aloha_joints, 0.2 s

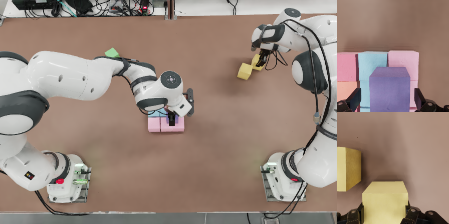R joints 32 32 -31 -116 27 142 -87, 597 -506 45, 0 0 -100, 95 -31 0, 56. L joints -36 20 -29 -123 16 140 14, 248 12 106, 1 -1 -100, -100 0 -1, 86. Camera -93 18 1039, 35 1 -94, -1 -100 -1
[-0.634, 0.349, -0.505, -2.138, 0.281, 2.452, 0.238, 1.00, 0.558, 0.554, -0.533, -2.025, 0.466, 2.473, -1.524, 0.66]

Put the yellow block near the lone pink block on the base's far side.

[-0.584, 0.238, -0.557, -2.136, 0.177, 2.341, 0.308, 0.99, 0.633, 0.421, -0.619, -2.051, 0.367, 2.377, -1.463, 0.18]
